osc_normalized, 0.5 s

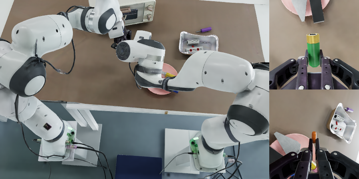R 387 -83 161, 50 -41 -76, 32 -73 60, 7. L 409 71 130, -15 -25 -96, -82 57 -2, 26. Camera -223 -1 1111, 38 1 -92, 7 -100 2

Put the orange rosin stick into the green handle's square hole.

[-0.231, 0.228, 0.026, -0.449, 0.067, 0.333, 1.00, 0.000, 0.000, 0.000, 0.000, 0.000, 0.000, 0.99]
